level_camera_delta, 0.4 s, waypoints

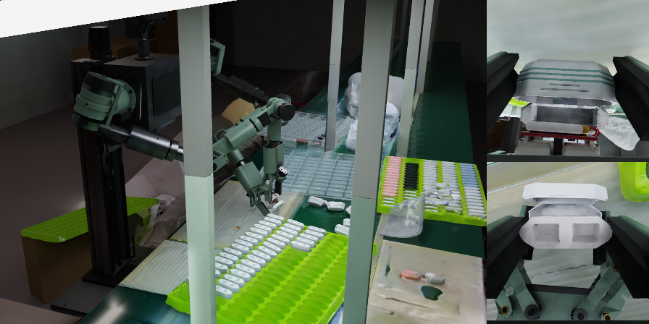R 107 773 1766, 0 100 1, -57 1 -82, 54. L 105 832 1770, 56 69 -46, 61 3 79, 61. Camera 846, 0 34 94, 100 0 0

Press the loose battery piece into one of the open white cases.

R502504504499501500496 L500504502501500502495
